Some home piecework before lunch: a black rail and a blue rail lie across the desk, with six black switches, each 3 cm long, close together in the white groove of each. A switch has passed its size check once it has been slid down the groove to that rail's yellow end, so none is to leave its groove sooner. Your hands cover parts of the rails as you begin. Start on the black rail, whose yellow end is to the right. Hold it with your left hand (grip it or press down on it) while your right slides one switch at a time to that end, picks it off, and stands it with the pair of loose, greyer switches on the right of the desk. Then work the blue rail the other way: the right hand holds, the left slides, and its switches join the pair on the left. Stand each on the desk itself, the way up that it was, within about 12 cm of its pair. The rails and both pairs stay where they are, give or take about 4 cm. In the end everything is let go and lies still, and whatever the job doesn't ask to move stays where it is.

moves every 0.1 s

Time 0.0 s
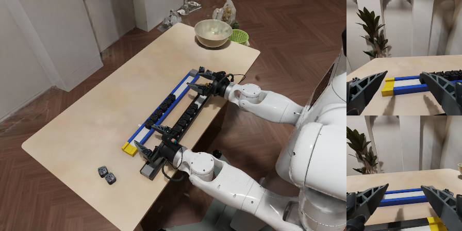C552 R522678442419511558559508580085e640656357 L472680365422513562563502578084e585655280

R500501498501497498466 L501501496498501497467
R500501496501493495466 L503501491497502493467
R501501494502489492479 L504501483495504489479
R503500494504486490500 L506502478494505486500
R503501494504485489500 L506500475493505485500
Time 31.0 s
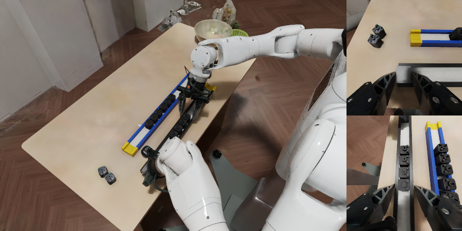C552 R514693396477590463415500553050e607621428 L477696335458587526553500585033e532630245

R500502499500500500473
R500501500500500500473
R500501500500500500484
R500501500500500500493
R500501500500500500493
R500501500500500500493
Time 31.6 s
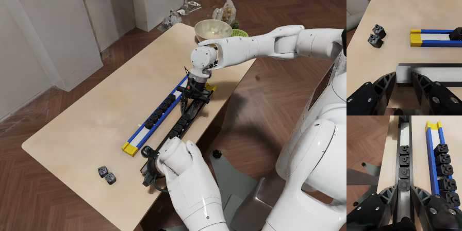C552 R514693396477590463415500553031e607621428 L477696335458587526553500585033e532630245

R501499501500500500470
R502498503
R508498513
R514499523
R518499531
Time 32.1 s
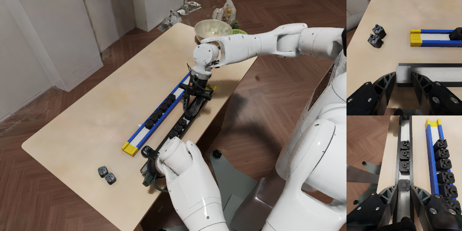C552 R517693400477590463415500552031e609620430 L477696335458587526553500585033e532630245

R519499531
R520499532
R520500532
R520500533
R519500532
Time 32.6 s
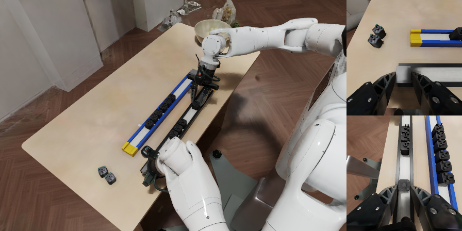C552 R527693416477590463414500552031e619617433 L477696335458587526553500585033e532630245

R519500532
R520500532
R520499532
R520499533
R519499533
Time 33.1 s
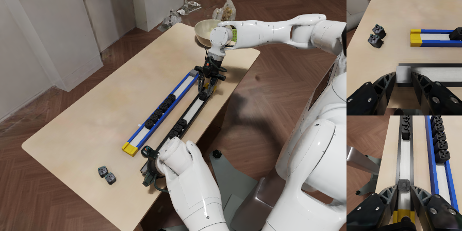C552 R536693429477590462414500552031e624614435 L477696335458587526553500585033e532630245

R519499532
R519499533
R519499533
R518499531
R516499528
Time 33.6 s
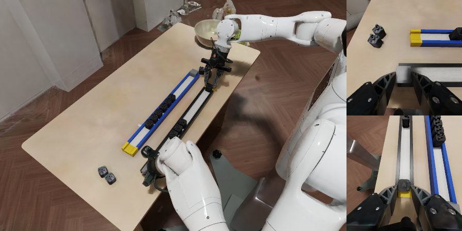C552 R545693445477590462414500552031e628612436 L477696335458587526553500585033e532630245

R510499518
R504493508
R501487502
R500475502
R500467502
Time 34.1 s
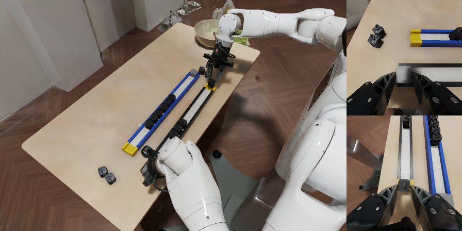C552 R547687447478590462415501552031e629610437 L477696335458587526553500585033e532630245

R499476503
R499490503e502491503
R500498501e501494502
R500497503
R500497502
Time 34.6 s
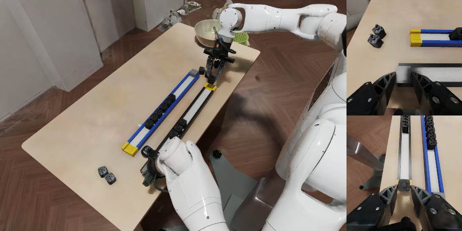C552 R547683448477590463415500552031e630607438 L477696335458587526553500585033e532630245

hold
hold
hold
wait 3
R503500505500504500490
R507500511500508500490
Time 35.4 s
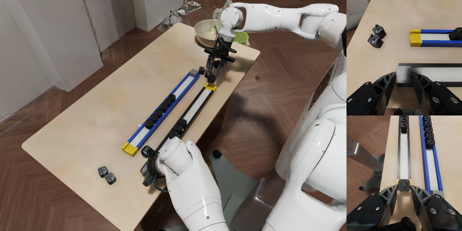C552 R547683448476590463416500554031e631606438 L477696335458587526553500585033e532630245

R513501520500513500490
R517501525500517500490
R520502528500519500490
R521502528500519499490
R521502528500519499490
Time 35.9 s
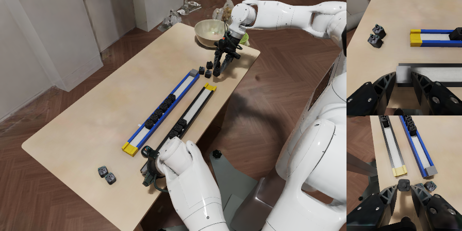C552 R554683460466590472435500576031e640604437 L477696335458587526553500585033e532630245

R520501527500519500490
R520501527500519500490
R521502527500519499490
R518504523500519499490
R515505519500519499490
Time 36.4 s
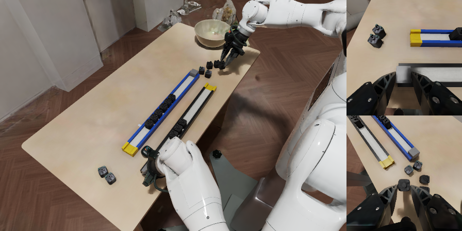C552 R563683475458590486469500595031e649602436 L477696335458587526553500585033e532630245

R514511516500512499490
R513516515500506500490
R508513510
R503515501
R499516498
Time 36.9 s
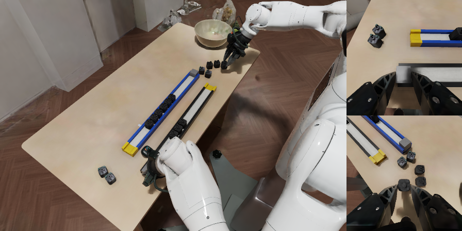C552 R567689480457590491477499597031e650603435 L477696335458587526553500585033e532630245

R500517498
R499514499
R500512499
R500509498
R500509498
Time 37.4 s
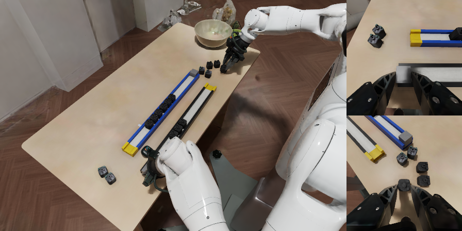C552 R567694480457590490477499597031e648605435 L477696335458587526553500585033e532630245

R499509499
R499510499
R499508499
R500505498
R500502499
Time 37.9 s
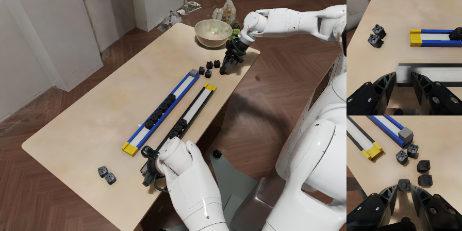C552 R567697480457590490477500597031e647606435 L477696335458587526553500585033e532630245

hold
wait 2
R500500499500500500514
R500500499500500500513
R500491500500500500511
R500483501
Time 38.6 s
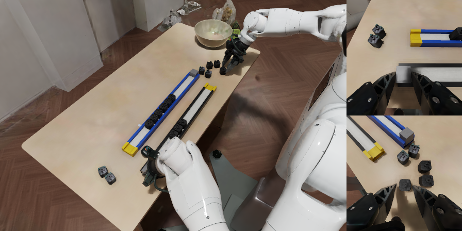C552 R567695479457590490477500597042e648606435 L477696335458587526553500585033e532630245

R494477493
R488477484
R484484476500494500509
R483492474500488500509
R481497471500489501505
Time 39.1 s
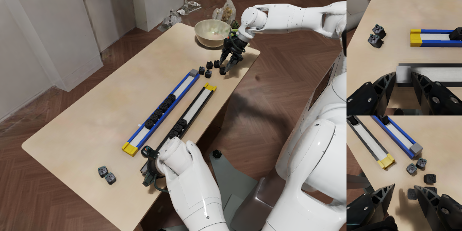C552 R561688470459590486468500595050e649603435 L477696335458587526553500585033e532630245

R478498468500491501500
R479498468500491500500
R479498468500491500500
R478498468500492501500
R479499467500492501500
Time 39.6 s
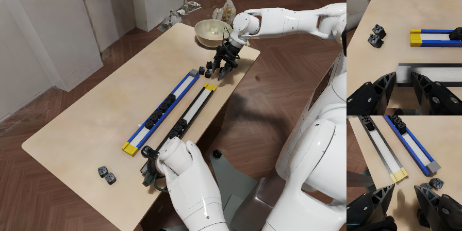C552 R551688454461590480455500589051e645605436 L477696335458587526553500585033e532630245

R479499467500491500500
R479498468500491500500
R478497467500491501500
R479498467500492501500e486512499
R479498467500492500500e484513498
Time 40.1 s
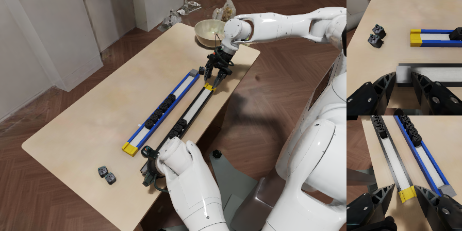C552 R541688439464590476443499582051e639609436 L477696335458587526553500585033e532630245

R479499465499491500500
R479499465499491500500
R479498467500491501500
R478498467500491501500
R479498468500492500500
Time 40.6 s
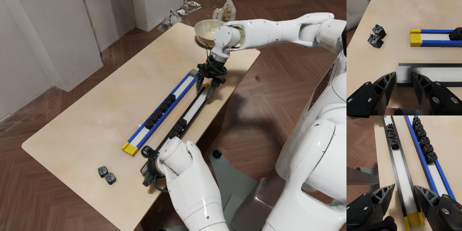C552 R533688424468590470432500574051e631613435 L477696335458587526553500585033e532630245

R479497468500492500500
R479497468500491501500
R478498468500491501500
R479498468500492500500
R480497470500493500500
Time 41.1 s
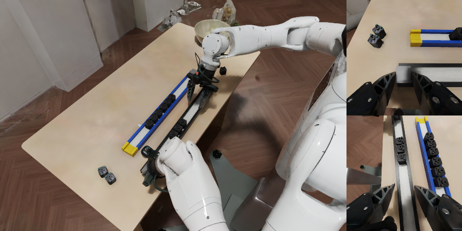C552 R522687407473590466422500562051e618616434 L477696335458587526553500585033e532630245

R483497475500493501500
R487498480500495500500
R492499489
R493499491500497500500
R494499491500497500500
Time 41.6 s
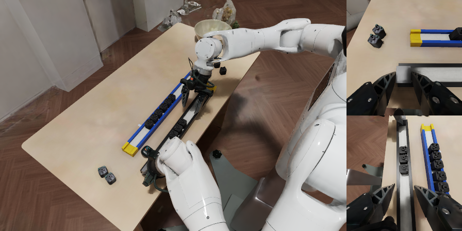C552 R517687400475590464418500557051e611617432 L477696335458587526553500585033e532630245

R493499490500497501500
R494499492
R495499494501498500500
R495499494
R495499494500498500500e494504496
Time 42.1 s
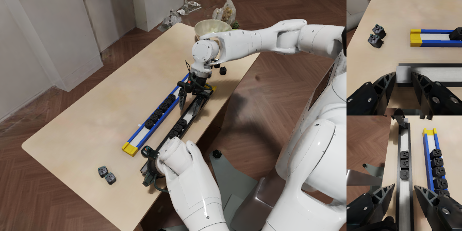C552 R515687396477590463415500553051e607617431 L477696335458587526553500585033e532630245

R496500494e495505496
R497500495
R499500497
hold
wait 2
R496507494
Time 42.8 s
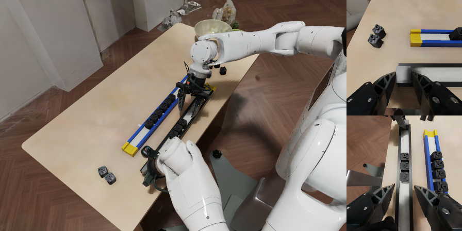C552 R514687395477590463415500553051e606618430 L477696335458587526553500585033e532630245

R492514488
R492518485
R493517485
R496511490
R498505495
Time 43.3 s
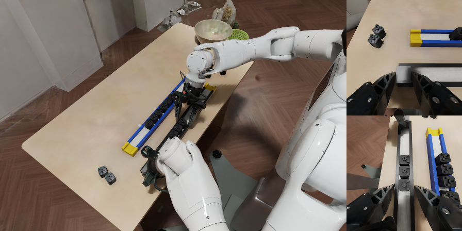C552 R510693389477590463415500553051e602621426 L477696335458587526553500585033e532630245

R499502500500500500472
R500501500500500500472
R500500500500500500484
R500500500500500500493
R500500500500500500493
R500500500500500500493
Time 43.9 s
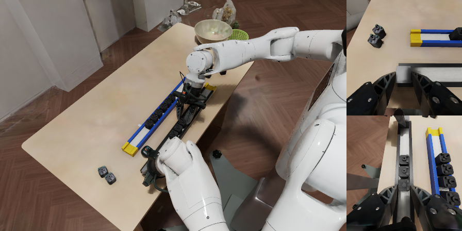C552 R510693389477590462415500553031e602622426 L477696335458587526553500585033e532630245

R501499501500500500470
R502498502
R508498513
R514499524
R518499532
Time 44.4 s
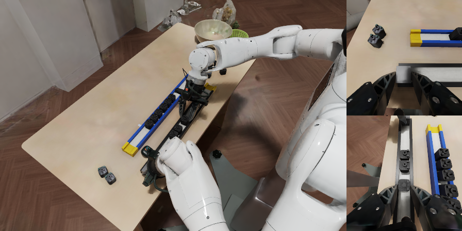C552 R513693394477590462415500552030e606620428 L477696335458587526553500585033e532630245

R519499533
R520500533
R520500533
R520500532
R520500533
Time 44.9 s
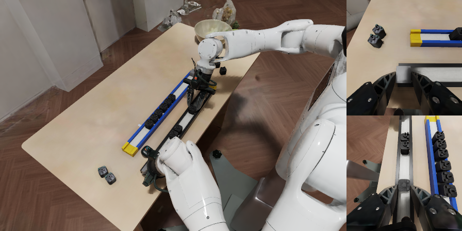C552 R523693409477590462415500552030e615617432 L477696335458587526553500585033e532630245

R521501533
R520501533
R520500533
R520500533
R520500533
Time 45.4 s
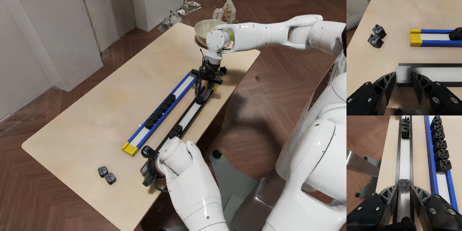C552 R532693424477590462415500552030e622614435 L477696335458587526553500585033e532630245

R520500533
R520499534
R520499534
R519499534
R519499533
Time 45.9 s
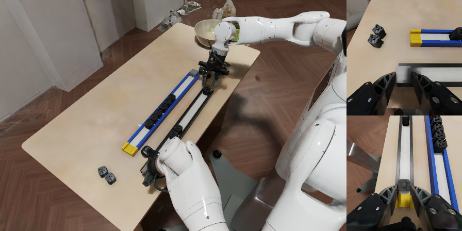C552 R542693439477590462414500552030e627612436 L477696335458587526553500585033e532630245

R518499530
R516499527
R510499517
R504492508
R501486503
